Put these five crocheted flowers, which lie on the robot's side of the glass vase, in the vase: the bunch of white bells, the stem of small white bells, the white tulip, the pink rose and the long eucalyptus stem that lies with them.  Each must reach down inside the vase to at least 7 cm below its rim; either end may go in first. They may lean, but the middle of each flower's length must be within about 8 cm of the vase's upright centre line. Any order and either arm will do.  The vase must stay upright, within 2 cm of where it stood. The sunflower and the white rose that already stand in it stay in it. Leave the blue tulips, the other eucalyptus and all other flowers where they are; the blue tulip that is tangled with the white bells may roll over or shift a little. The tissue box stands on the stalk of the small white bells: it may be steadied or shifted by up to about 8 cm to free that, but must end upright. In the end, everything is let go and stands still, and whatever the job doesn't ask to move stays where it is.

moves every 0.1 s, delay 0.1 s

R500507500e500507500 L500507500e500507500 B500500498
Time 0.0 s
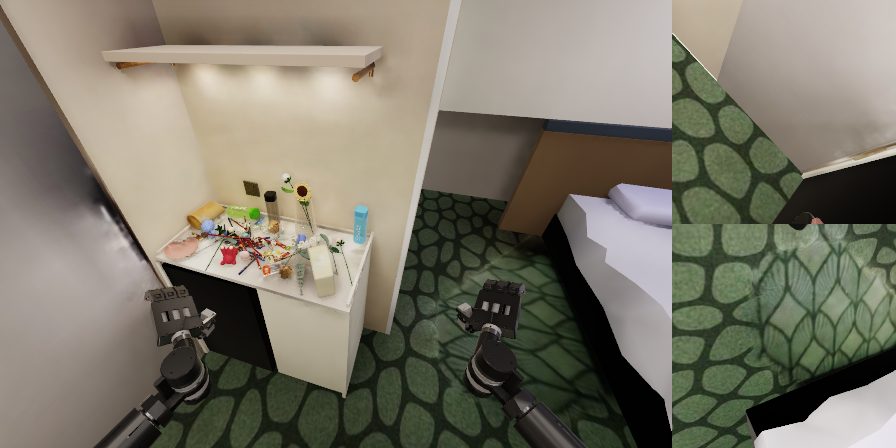C538 R624704380484561578599506516117e623661261 L377707373516564575598495483122e381661257 E500537

R500514500e500514500 L500514500e500514500
R500518500e500518500 L500518500e500518500
R500518500e500518500 L500518500e500518500
R500518500e500518500 L500518500e500518500
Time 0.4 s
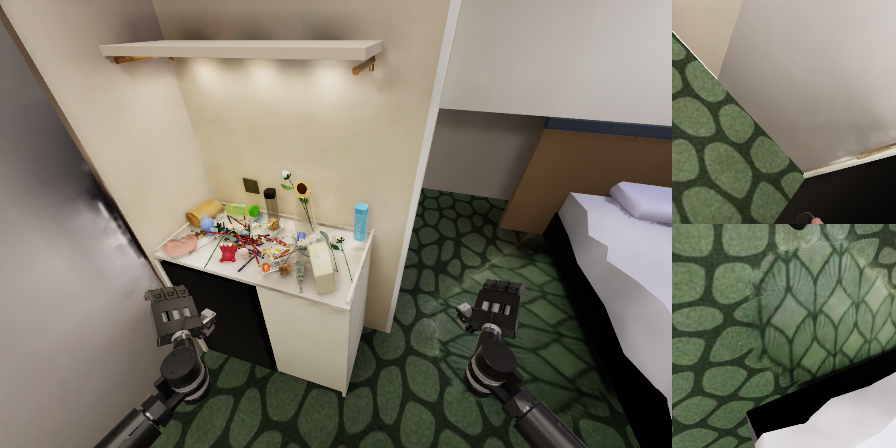C537 R624700382484561578599506516117e623657262 L377704376517564575598495483122e381657259 E500537

R500518500e500518500 L500517500e500517500
R500518500e500517500 L500517500e500517500
R501518500e500518500 L500518500e500517500
R501518500e500518499 L500518500e500518500
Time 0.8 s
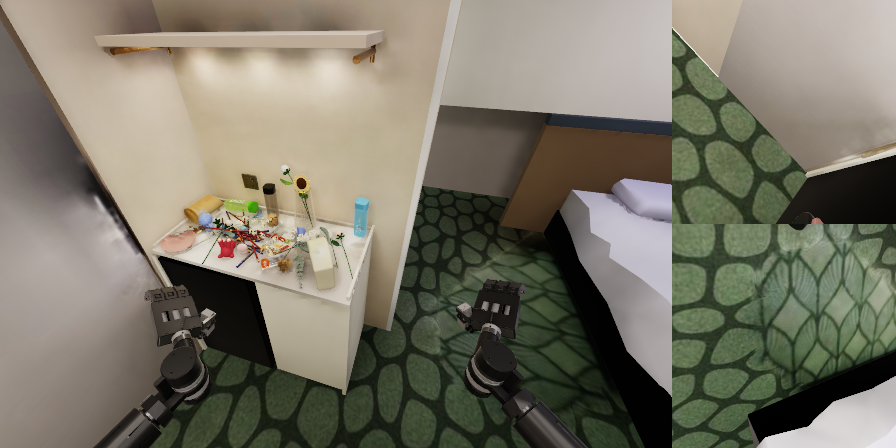C537 R623697383484561578599506516117e623653263 L376700375516564575598495483122e380653259 E500537

R500518499e500518500 L500518500e500518500
R500518499e500518500 L500518500e500518500
R500518500e500518500 L500517500e500518500
R500512500e500512500 L500511500e500512500
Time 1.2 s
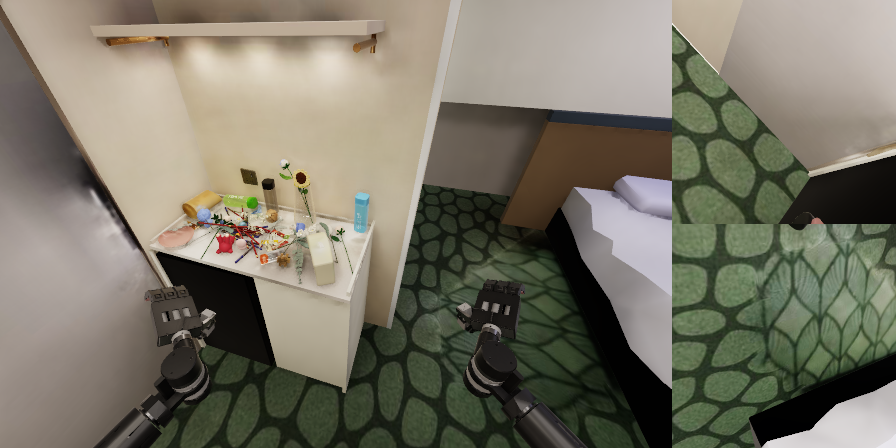C537 R626701373486561578599506514117e623656254 L379704372518564574598495481122e380657256 E500537

R500506500e500505500 L500506500e500505500
R500503500e501503500 L500503500e500503500
R500503500e501504500 L500502500e499504500
R501503500e501505499 L500503500e499505500
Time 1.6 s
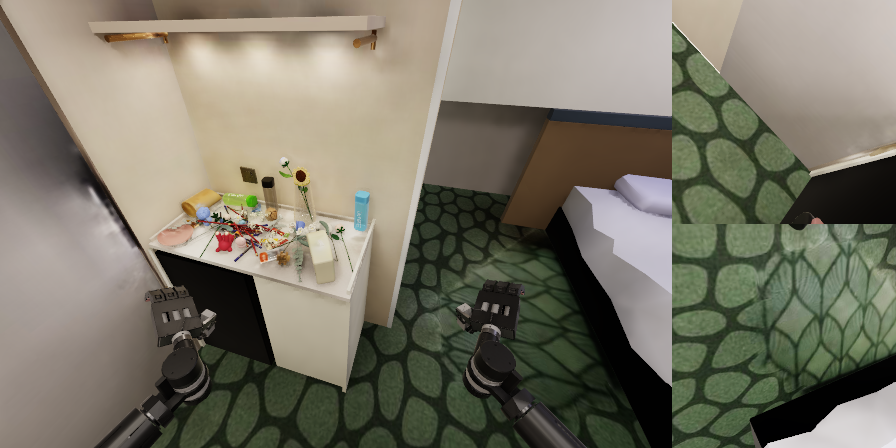C537 R625704378484561578599506516117e624660259 L378707373517564575598495483122e382661256 E500537

R501503500e501506499 L500503500e499506500
R500504500e500505500 L499503500e500505500
R500503500e500504500 L499503500e500504500
R500503500e501505500 L500503500e500505500
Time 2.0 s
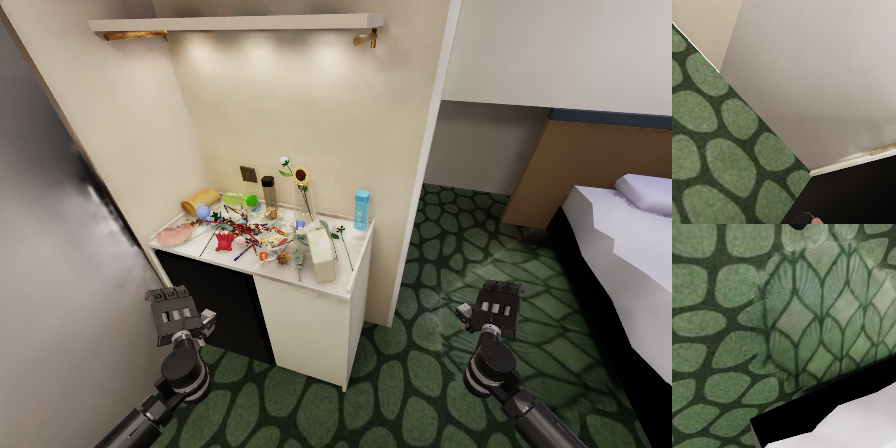C537 R625704379484561578599506516117e624660259 L378707373517564575598495483122e381661256 E500537

R500503500e501506500 L500503500e499506500
R501503500e501504499 L500504500e499504500
R501502500e500503499 L500503500e500503500
R500503499e500504500 L500502500e500504500
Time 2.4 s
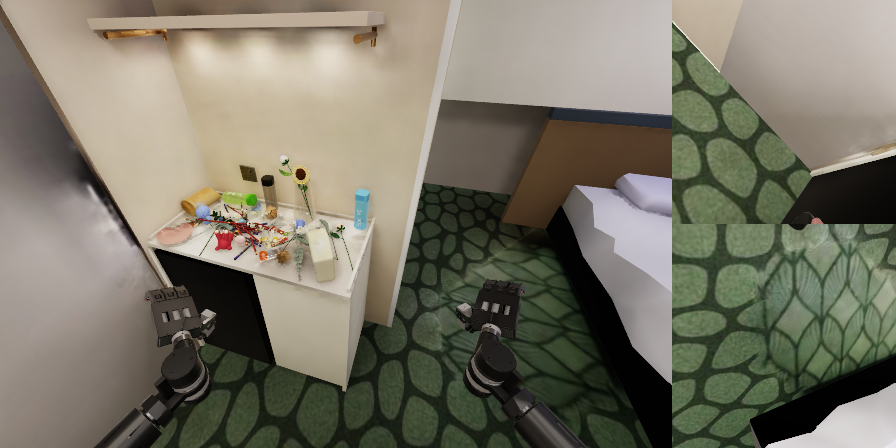C538 R623702378485561578599506515117e621658259 L376705375517564575598495482122e379659258 E500537

R500504499e501505500 L500502500e499505500
R500503500e501506500 L500503500e499506500
R500504500e500505500 L499504500e500505500
R500503500e500504500 L499503500e500504500
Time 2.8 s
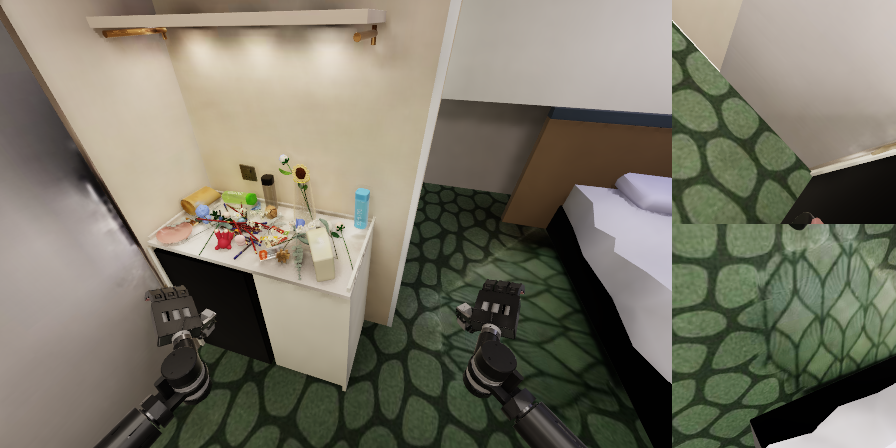C538 R623702378485561578599506515117e621658259 L376705375517564575598495482122e379659258 E500537

R500503500e501505500 L500503500e500505500
R500503500e501506500 L500503500e499506500
R501503500e500503500 L500503500e500503500
Re500501500 Le500501500
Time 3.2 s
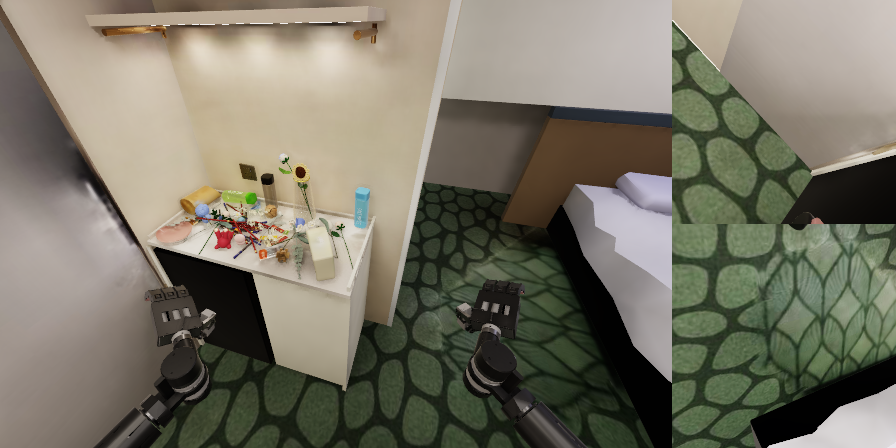C537 R624696385484561577599506516117e623652266 L377699378516564575598495483122e380652261 E500537

Re500501500 Le500501500
Re500501500 Le500501500
Re500501500 Le500501500
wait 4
R494496499500499502500 L498497494500502500493
R488492498500498504500 L496494489500505501493
R477485497500496508500 L491490478500509502495
R467479496500494511500 L488485469499512503493
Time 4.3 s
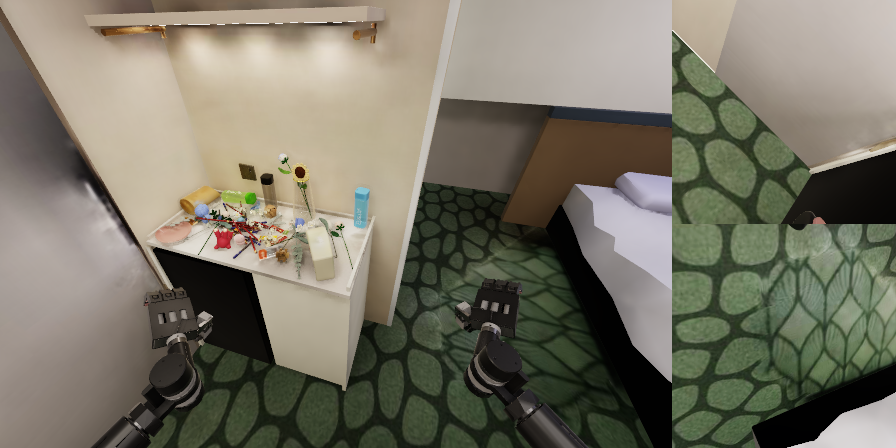C537 R618692384477560576597512520117e624652264 L376696374522565573597496475108e372652253 E500537

R458472494501492514494 L483480459499516503492
R453468494501491515494 L481478453500518503492
R452467494500491516500 L479477451499519505493
R450466494500490517500 L479476450499520505491
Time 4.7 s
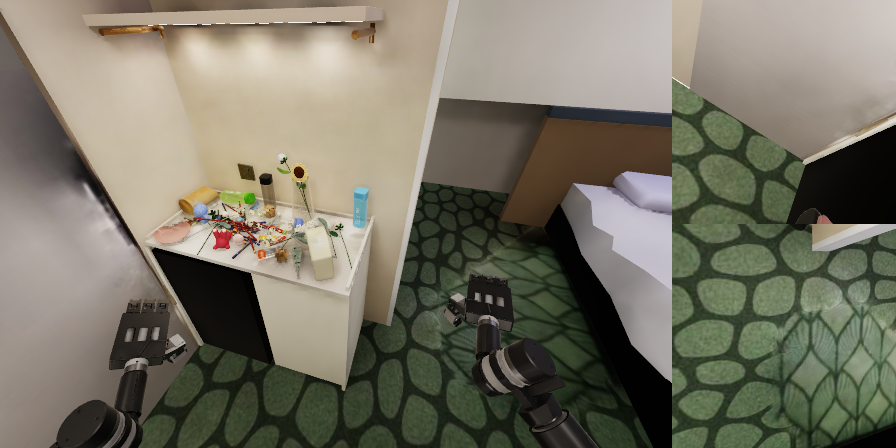C537 R598679382454553572589533532111e624653261 L369686355537567565587501450090e346643232 E500537

R451466494501491516495 L479476450499519504493
R450466494501491516495 L478475449499519505490
R450466494500491516500 L479476451499519506493
R451466494500491516500 L479478451498519506492
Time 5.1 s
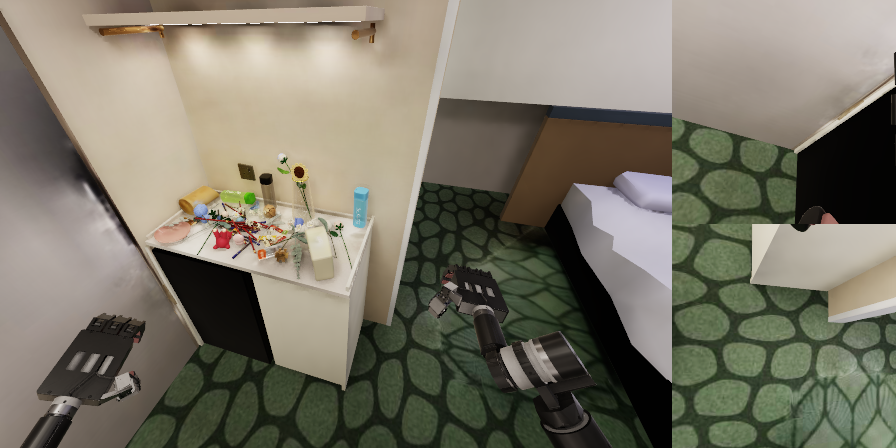C537 R576664378433539563572554544106e622652263 L361674333551569551568505427072e320617214 E500537

R450465494501490516494 L481479457499517505496
R450465494501491516494 L484483463499515505493
R451466494500491516500 L489489475499510504500e487459491
R450466493500490516500 L492492484500506503500e494474493
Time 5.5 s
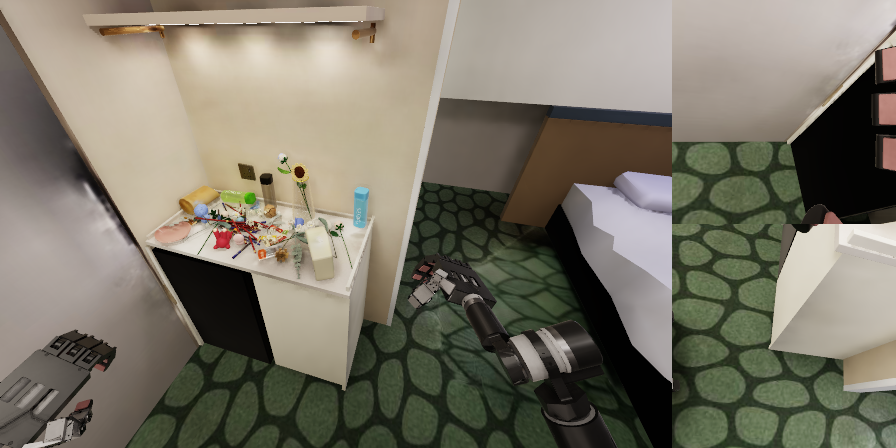C537 R554650375417520552549569553100e617651268 L356666318557573538550507414067e307593208 E500537

R452466494500491516495 L496497492
R451466494500491516495 L498501498
R451467494501491516500
R450466494501491516500
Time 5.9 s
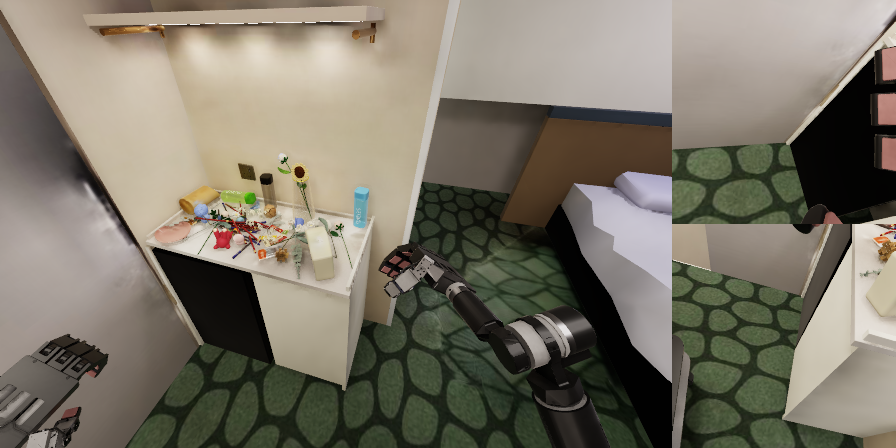C537 R532635372408497540523578558094e611650273 L355666316557573537548507412067e306588206 E500537

R451467493500491515495
R451467493500490515495
R450467494500490516500
R450468494500491516500 Le504502494
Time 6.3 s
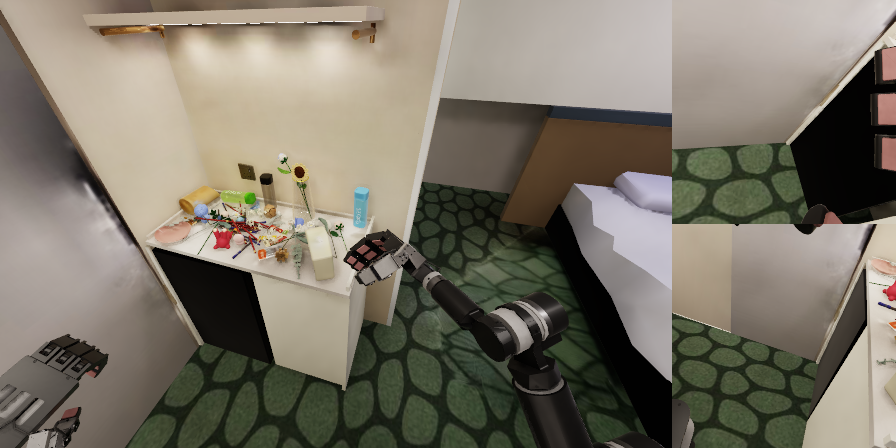C537 R510620369407474526494581559089e603647277 L355666316557573537548507412067e306588206 E500537

R451468493500491515494 Le504503493
R451467493500491515494
R457472494500492514500
R462476494500493512500
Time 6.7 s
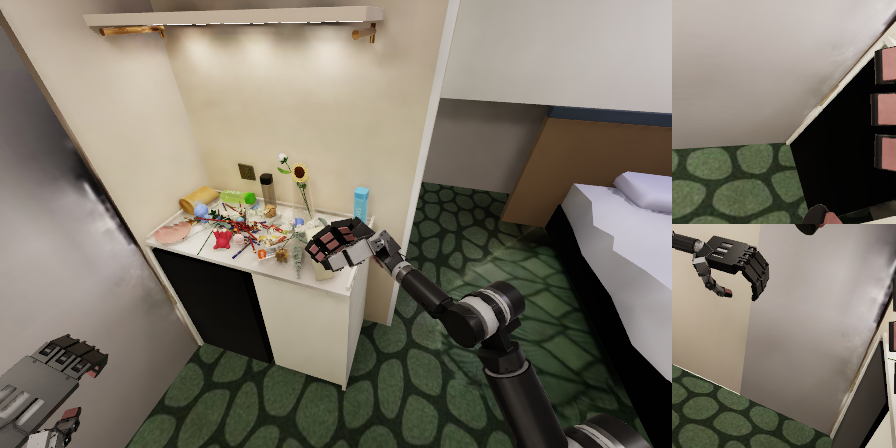C537 R489606366413453514468576556083e595644281 L355666316557573537548507413067e307589205 E500537

R474484496500495508500
R483490497500496504500
R492495499
R498498500 Le503501496
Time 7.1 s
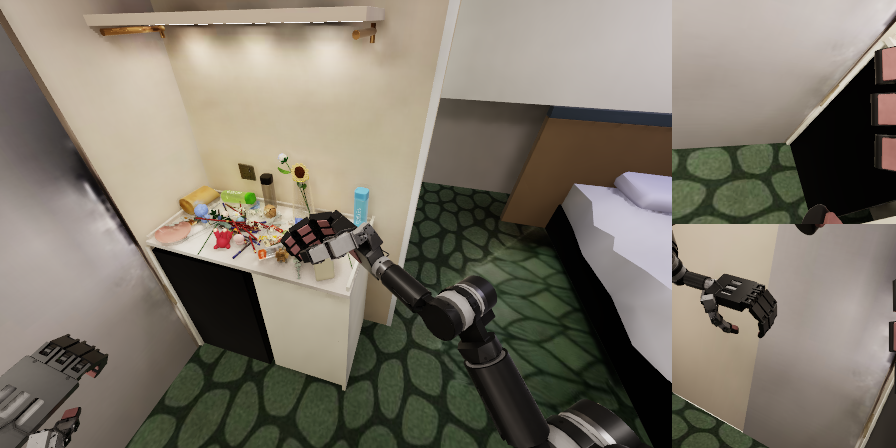C537 R481601364416446509458573554083e591642284 L355666316557573537548507413067e307589204 E500537

Le503501496
hold
hold
B503504496
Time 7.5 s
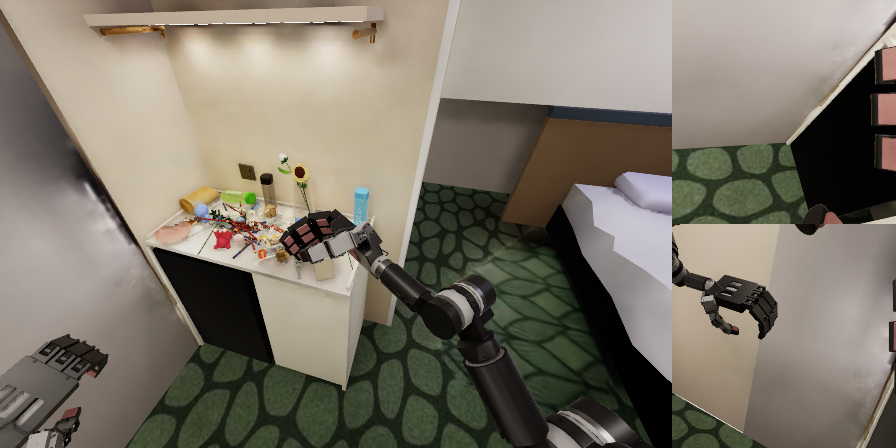C537 R481601364416446509458573554083e591642284 L355666316557573537548507412067e307589205 E500537

B507507491
B510511487
B513513484
B515515482
B516515481
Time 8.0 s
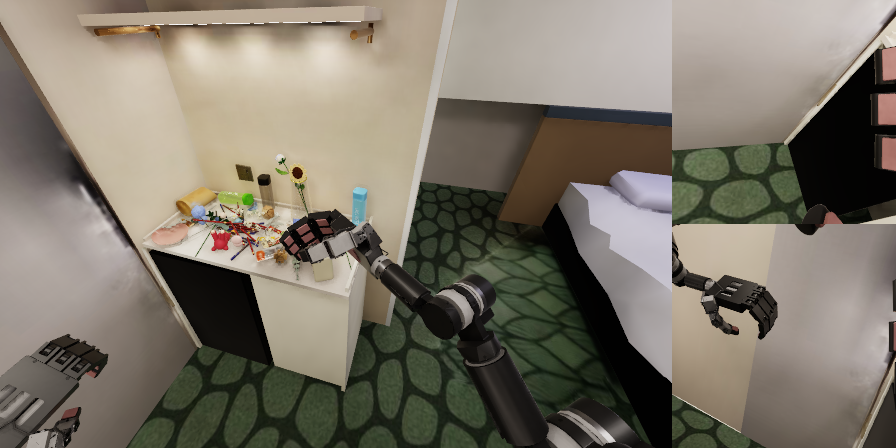C538 R484602357417446511459573555083e593643274 L357667311558573536546507412067e308591199 E500537

B516516480
B517516480
B517516480
B517516480
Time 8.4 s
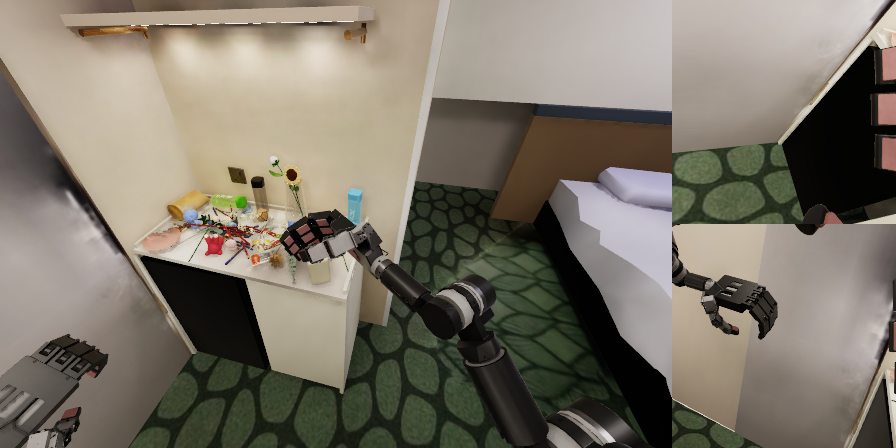C537 R481605360417446511459573555083e589647278 L354671315558573536546507412067e305594203 E500537

B516515479
B516515479
B516515479
B516516479
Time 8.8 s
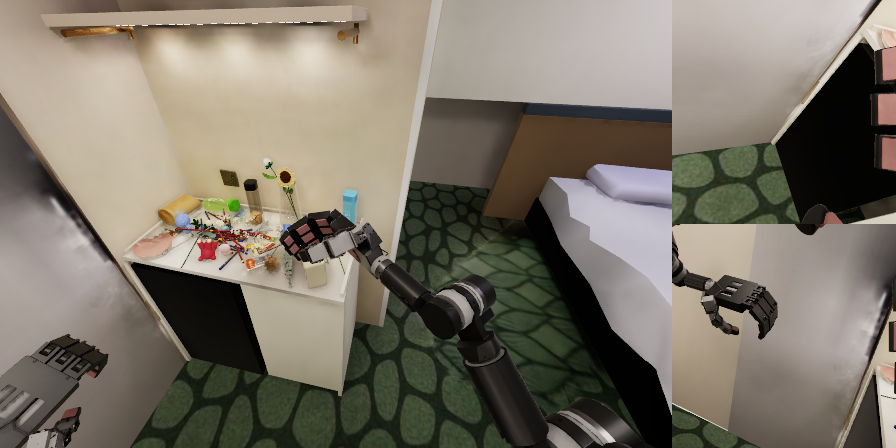C537 R481604361417446511459573555083e590645279 L354669315558573536546507412067e305593203 E500537

B516516479
B516516480
B517516480
B517516479
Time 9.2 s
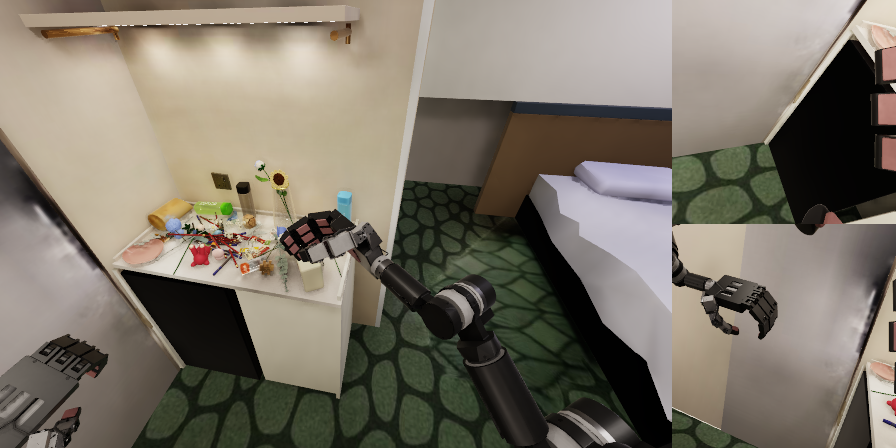C537 R479605360417446510459573554083e588646278 L352670314557573536546507412067e304593202 E500537

B517516479
B516516479
B516516479
B516515480
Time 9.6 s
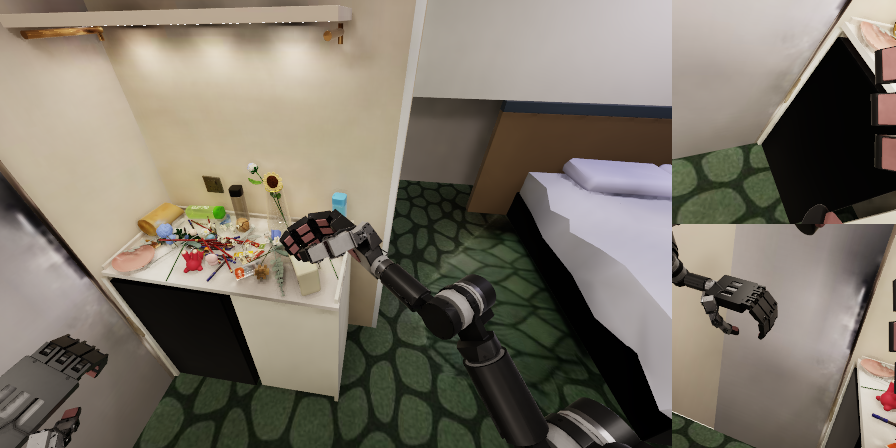C538 R482606360417446511459573555083e591647277 L355671314558573536546507412067e306594202 E500537

B516515480
B516515480
B516516480
B516516479
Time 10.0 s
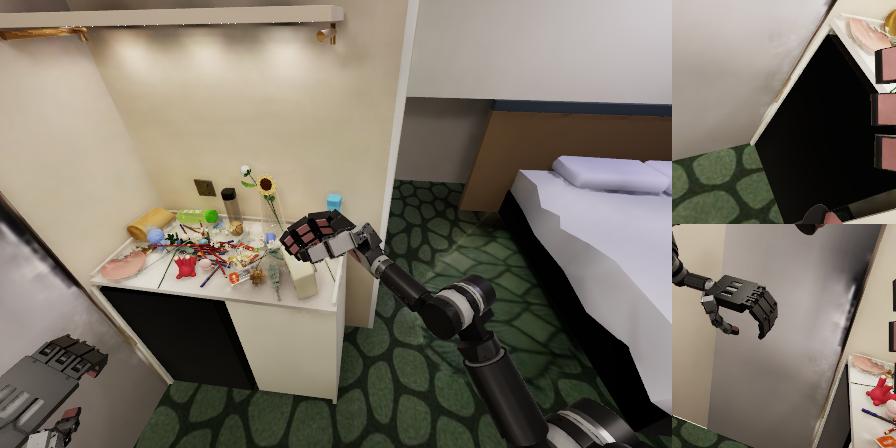C537 R479606361417446510459573555083e587647279 L351671315558573536546507412067e303595204 E500537

B516516479
B516516479
B516516479
B516516479
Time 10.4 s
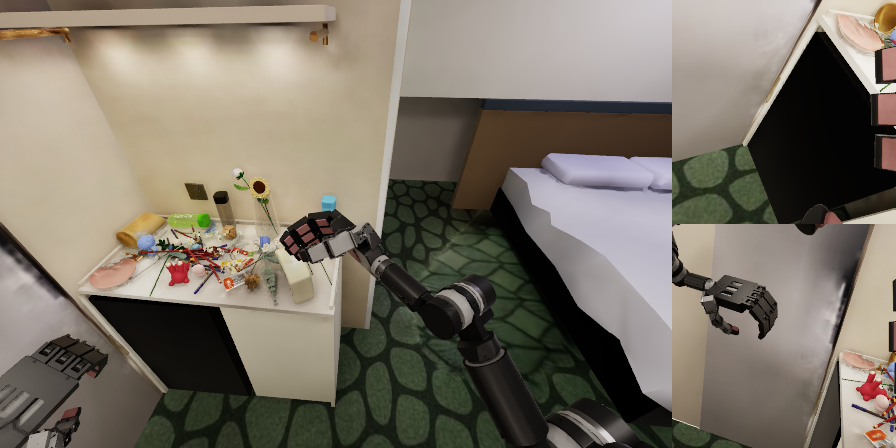C538 R483608360417446510459573555083e591649278 L356673314558573536546507412067e307597202 E500537

B516516480
B516516480
B516516480
B516516479
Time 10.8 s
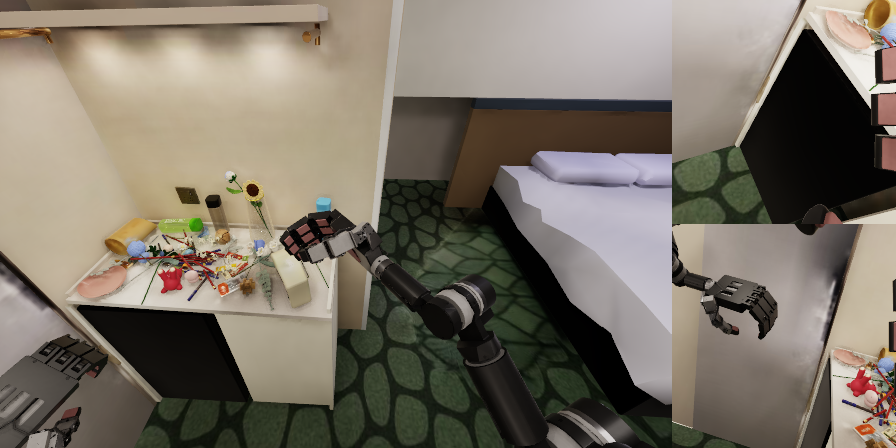C538 R481603362417446511459573555083e589644280 L354668317558573536546507411067e305592206 E500537

B516516479
B516516480
B516516479
B516516480
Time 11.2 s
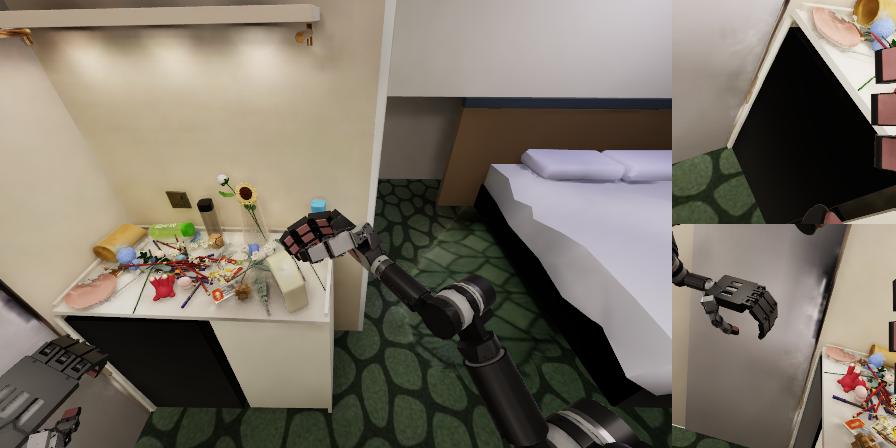C537 R482605356417446511460573555083e590647273 L354671312558573536545507411067e304594201 E500537

B516516480
B516516479
B516516479
B516516479
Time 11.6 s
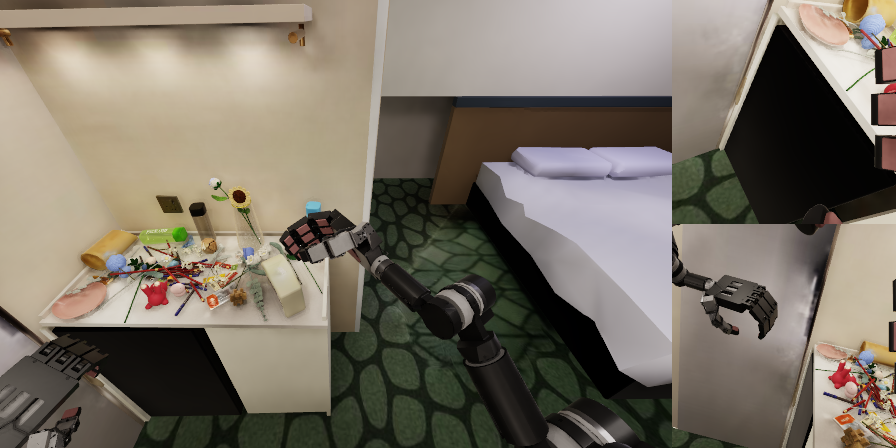C538 R480604359417446510459573555083e588645277 L352669313558573536546507412067e304592202 E500537

B516516479
B516516479
B516516480
B516516480
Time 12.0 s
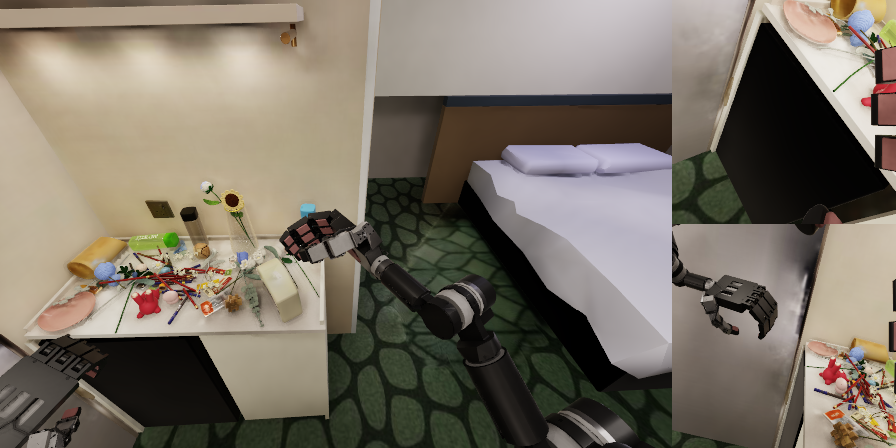C538 R479602359417446510459573554083e587644277 L352668313557573536547507412067e303591201 E500537

B516516480
B516516479
B516516480
B516516479
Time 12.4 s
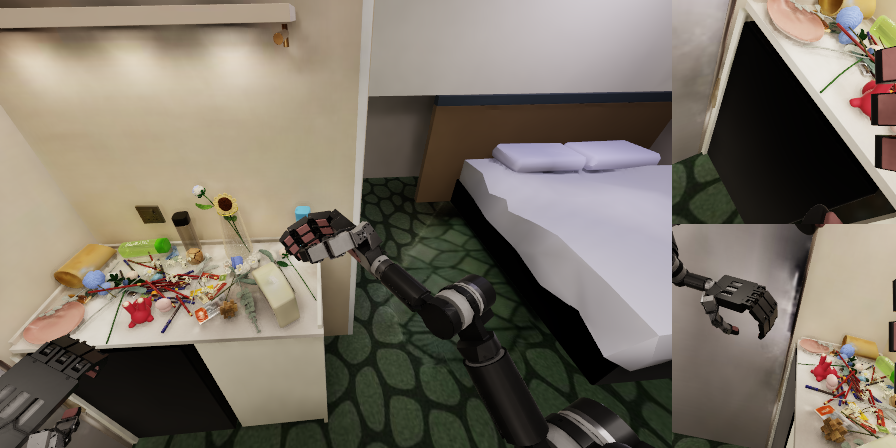C537 R483607358417446511460573555083e591648276 L355672313558573536546507411067e306596202 E500537

B516516479
B516516479
B515516479
B515516479
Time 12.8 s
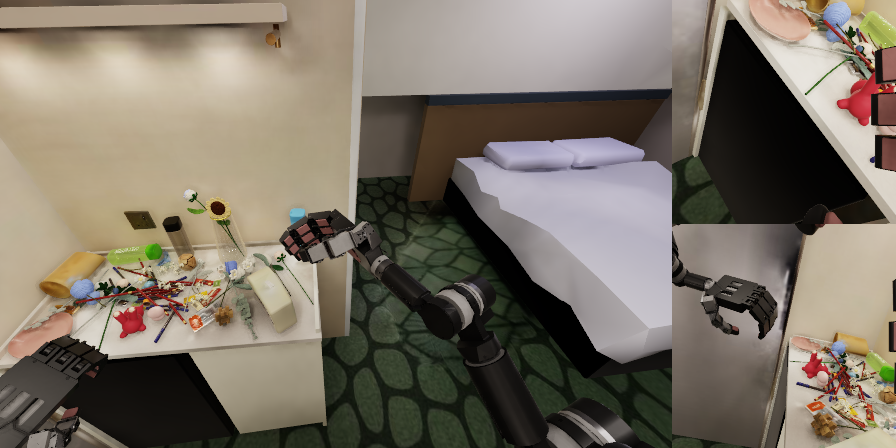C538 R480607359417446511459573555083e589648277 L353672313558573536546507412067e304596202 E500537

B515516479
B516516479
B516516480
B516516480
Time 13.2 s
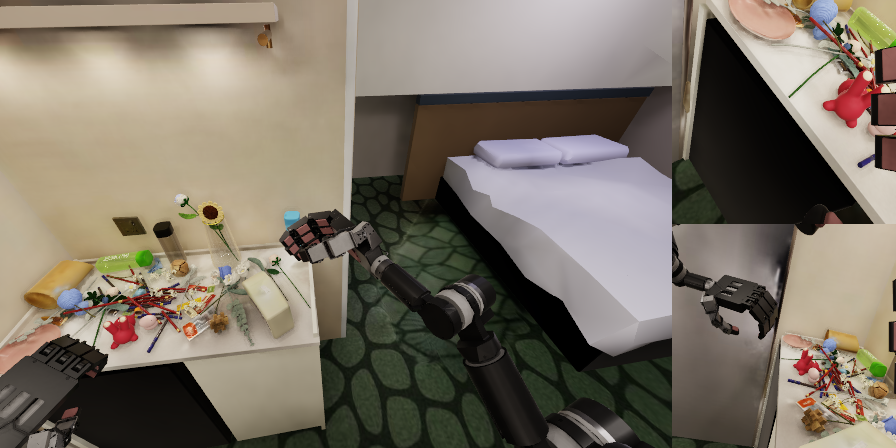C538 R480601360417446511459573555083e589643278 L353667315558573536546507412067e304590203 E500537

B516516480
B516516480
B515516479
B515516479
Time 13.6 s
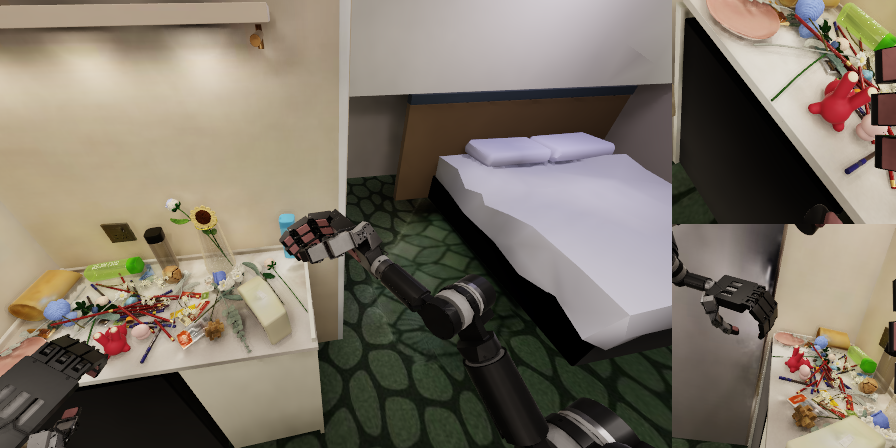C537 R481605361417446511460573555083e590646278 L354670316558573536546507411067e305593205 E500537

B515516479
B515516479
B516516479
B516517479
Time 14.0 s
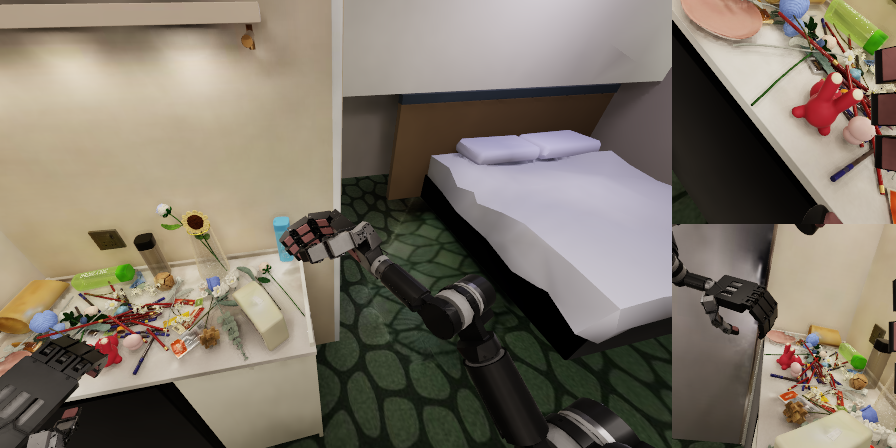C537 R480602363417446511460573555083e587643280 L352668318558573536546507411067e302591207 E500537

B516517480
B516517480
B515516480
B515516480
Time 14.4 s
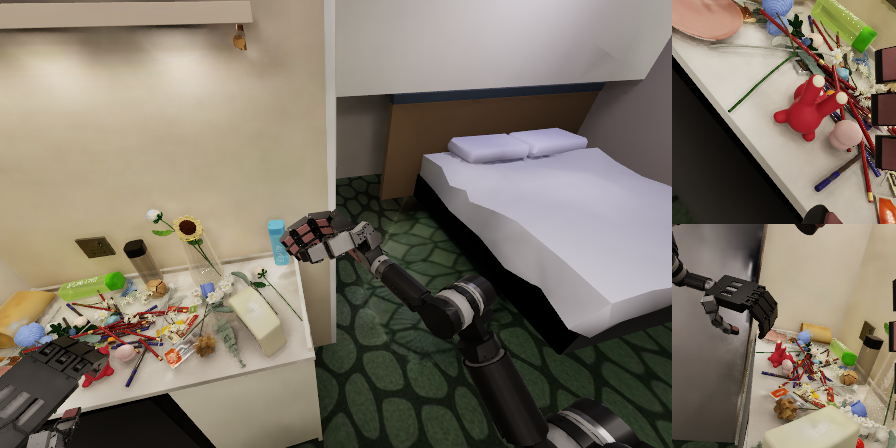C538 R481606360417446510459573554083e589647278 L353671314558573536546507412067e305595202 E500537

B515516479
B515516479
B516516479
B516516479
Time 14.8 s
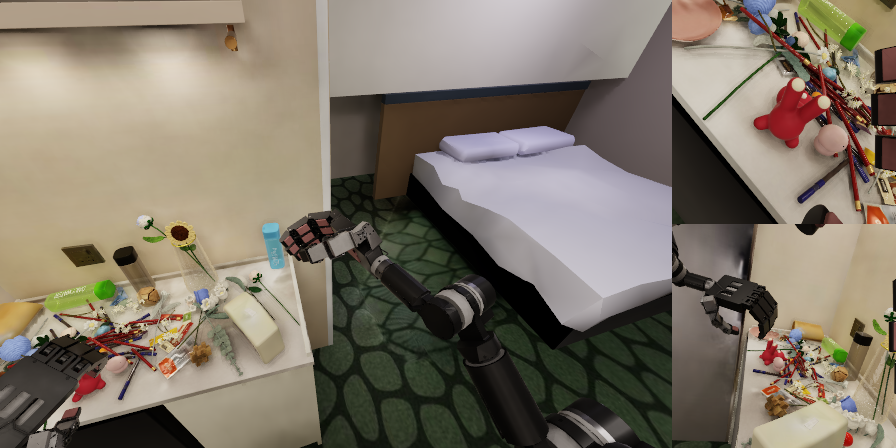C537 R479603363417446510459573554083e588645281 L352669316557573537547507412067e304592204 E500537

B516516479
B515517479
B515517479
B515517480
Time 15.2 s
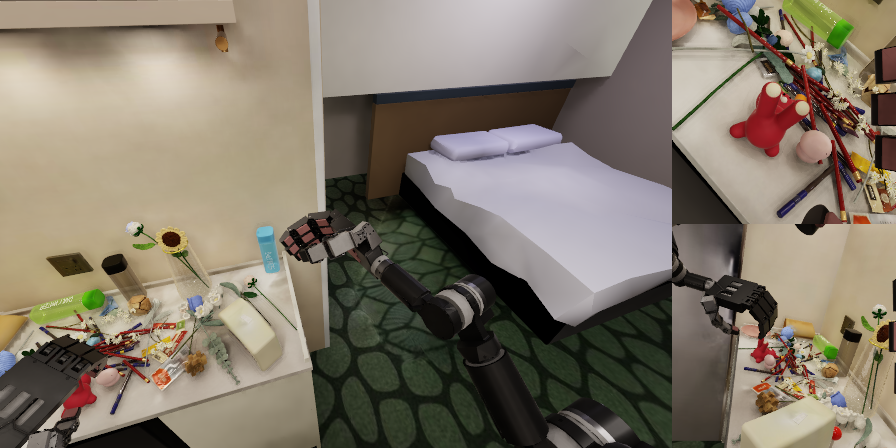C537 R483606363417446511459573555083e591647281 L356671318558573536546507411067e307595206 E500537

B515516480
B515516480
B515516480
B515516479
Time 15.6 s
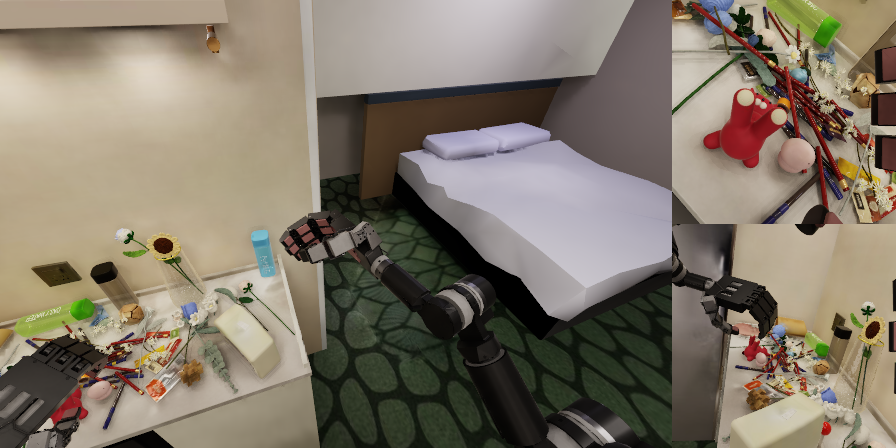C537 R480602360417446511459573555083e589644277 L353668314558573536546507412067e304591202 E500537

B515516479
B515516479
B515516479
B515517480
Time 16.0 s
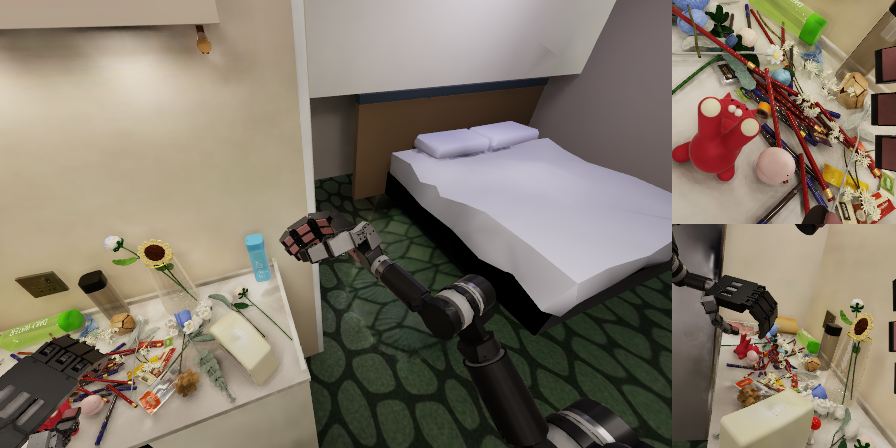C537 R482600359417446510459573554083e591641278 L355665313557573537547507412067e307588201 E500537

B516517480
B516517480
B516517479
B515516479
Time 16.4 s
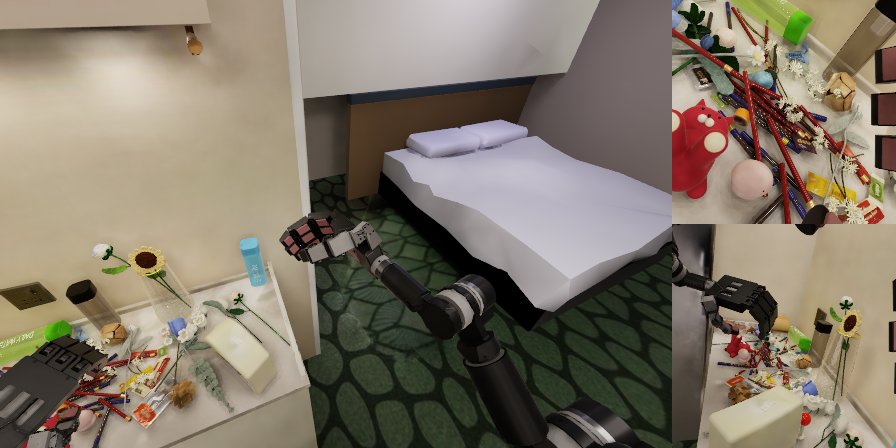C538 R481608362417446510459573555083e589649280 L354674316558573536546507412067e305597204 E500537

B515516479
B515516479
B515516480
B515516479
